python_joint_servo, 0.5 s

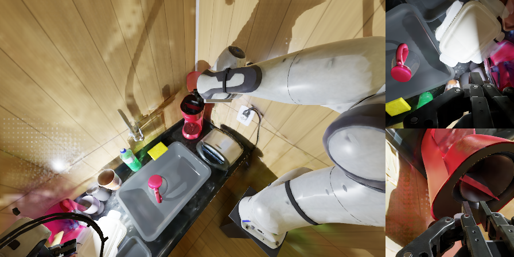R joints -15 -10 -5 -137 17 151 -2, 545 -462 399, 45 -1 -89, 48 85 23, 16. L joints -10 -41 9 -155 2 126 21, 382 263 405, 19 -9 -98, 43 90 0, 0. Camera 150 0 921, 43 -43 -79, -71 -70 0
right.servo_j([-0.259, -0.181, -0.089, -2.386, 0.291, 2.638, -0.034])
right.gripper.move(0.016)
left.servo_j([-0.172, -0.708, 0.157, -2.701, 0.036, 2.203, 0.360])
left.gripper.move(0.000)

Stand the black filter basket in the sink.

right.servo_j([-0.233, -0.079, -0.089, -2.433, 0.384, 2.791, -0.124])
